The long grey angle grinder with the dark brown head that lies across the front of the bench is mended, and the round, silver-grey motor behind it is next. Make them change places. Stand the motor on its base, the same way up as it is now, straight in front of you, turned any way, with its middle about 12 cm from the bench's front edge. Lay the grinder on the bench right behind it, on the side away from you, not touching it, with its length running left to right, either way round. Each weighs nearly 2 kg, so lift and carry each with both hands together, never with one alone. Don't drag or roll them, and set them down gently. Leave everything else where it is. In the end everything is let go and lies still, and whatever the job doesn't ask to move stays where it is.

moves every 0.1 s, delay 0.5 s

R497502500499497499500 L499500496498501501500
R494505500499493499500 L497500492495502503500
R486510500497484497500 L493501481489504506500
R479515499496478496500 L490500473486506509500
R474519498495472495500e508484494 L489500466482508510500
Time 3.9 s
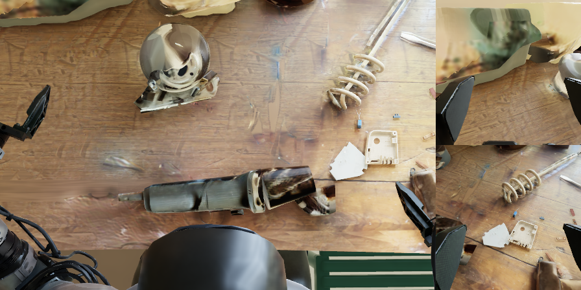C584 R571675256466559574593507537081e571670192 L435679289537529588593493464082e439684216

R472521498495470494500e511481496 L489499464481509511500
R469520499496467494500 L488499463481509512500
R469519500497467495500 L487499463482509512500
R472520498497469494500 L486498465483508512500
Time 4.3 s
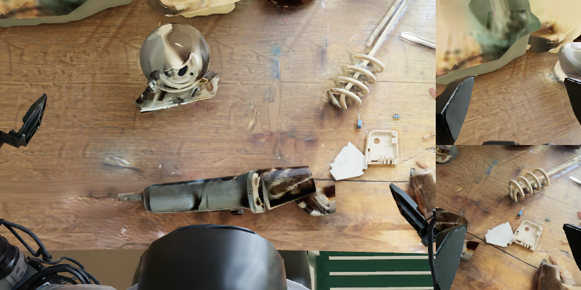C584 R568677256460561568588506546081e572669192 L433680284538539584592495461082e436681213

R475520498498471493500e514483515 L485497468485507512500e489463479
R481515498499478494500e512481511 L488496477490505510500e492469483
R485510498499484497500 L493495485494505506500
R490504499500493500500 L496493496500502502500
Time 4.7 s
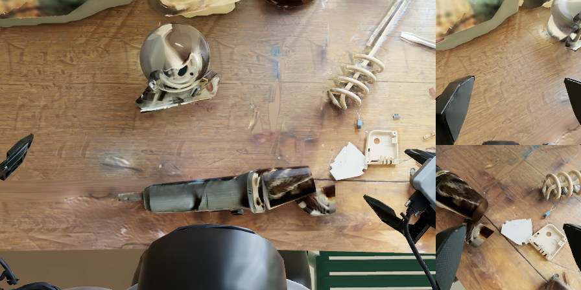C584 R558684255444568547567504574081e575663192 L429681271539563567587497451082e427670206

R495501500500497500500 L496495498
R499499501 L497496500
R499498501 L497497500
R500498501 L497498500
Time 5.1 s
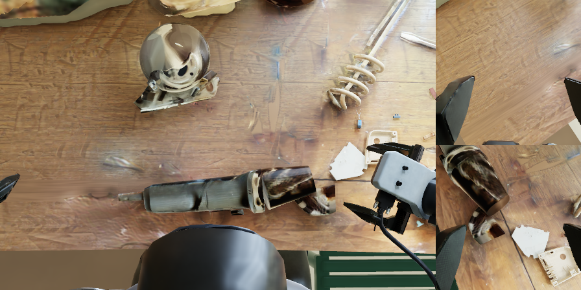C584 R551690254438575526541502591081e579659196 L425682260535580549583498444082e424659200

R500498501 L497498500
R500498501 L498498500
R500498501
hold
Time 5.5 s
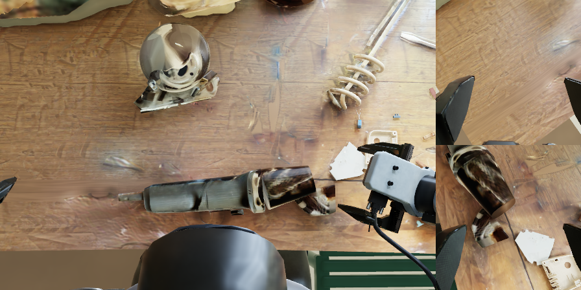C584 R549692254437575523537503593081e580658197 L425681259534581548582499442082e424657199

hold
hold
hold
hold
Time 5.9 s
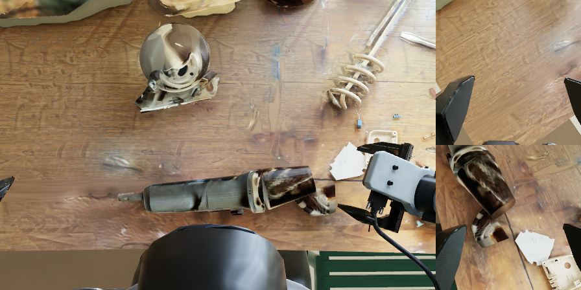C584 R549691254437575523537503593081e580658198 L424680259534581549582500443082e424657199

R498501500500498500500 L508503498500503500500
R496502500500495499500 L516505497500507500500
R492505499500490498500 L536512492501516499500
R489508498499486497500e507487513 L550517489502523498500
R487510498499483495500e508484518 L563520486502528498500e506503486
R485510497498482496500 L568520485502531498500e503499490
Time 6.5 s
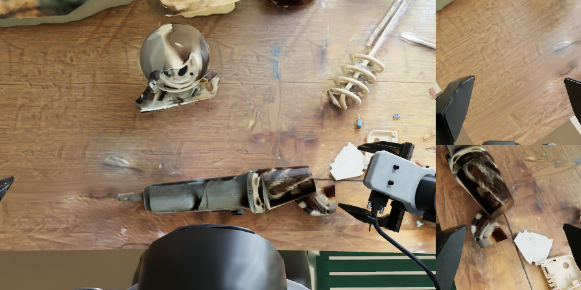C584 R549691254437575523537502593081e580658198 L424680259534580549582500443082e424658199

R483510497499482497500 L573521483502533497500
R484512496499482496500 L573520484503532495500
R486514496499482495500 L571522483502531495500
R487514496498482495500e501495523 L569523482500530495500
